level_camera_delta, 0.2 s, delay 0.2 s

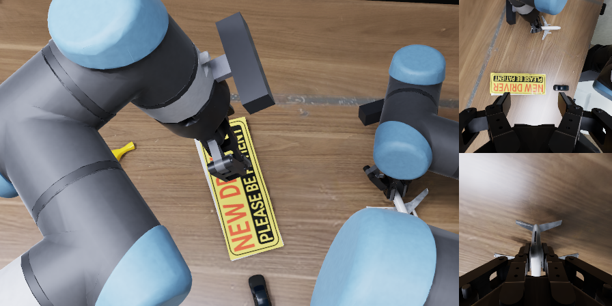R 300 970 334, 11 94 -33, 95 0 31, 14. L 2 608 274, 33 94 9, 27 0 -96, 62. Camera 1025, 0 92 38, 100 0 0

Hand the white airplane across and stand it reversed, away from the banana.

R500500500500500500486 L457611566488450507501
